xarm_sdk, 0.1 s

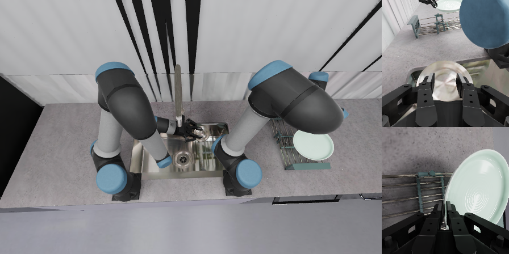R 262 -710 153, -46 -18 -87, -89 9 45, 6. L 251 -103 136, -1 -90 -44, -98 8 -16, 33. Camera -162 -25 944, 49 -3 -87, -4 -100 2
right.set_servo_cartesian([261.8, -710.0, 153.1, 152.6, -11.9, -90.0])
right.set_gripper_position(56)
left.set_servo_cartesian([250.6, -103.1, 135.9, -160.2, -62.1, -112.6])
left.set_gripper_position(335)

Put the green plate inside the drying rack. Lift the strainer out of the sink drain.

right.set_gripper_position(2)
left.set_servo_cartesian([271.1, -133.1, 144.9, -138.9, -57.4, -130.5])
left.set_gripper_position(3)
